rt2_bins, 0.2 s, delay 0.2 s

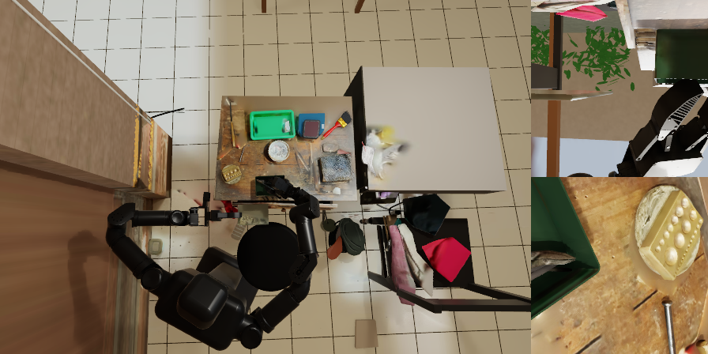R 603 -11 53, 1 70 -71, 100 -1 0, 36. L 392 54 58, 46 -89 0, 0 0 100, 4. Camera 393 -97 1499, 16 8 -98, 44 -90 0

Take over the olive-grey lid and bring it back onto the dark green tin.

0 110 116 131 128 99 128 162 128 128 128 128 128 128 255
